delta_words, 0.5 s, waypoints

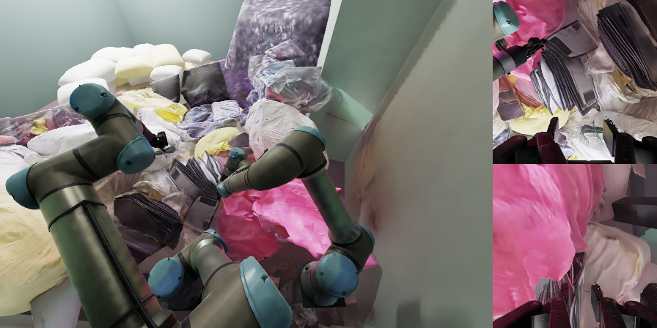R -184 972 551, -39 86 -34, -28 -46 -84, 28. L -345 483 464, -9 91 40, -93 7 -36, 52. Camera 1016, -2 77 63, 100 3 0

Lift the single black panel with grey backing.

R left 9 down 18 near 7 tipaway 0 close 1 L up 1 away 1 tipnear 5 ccw 34 tipright 9 open 1
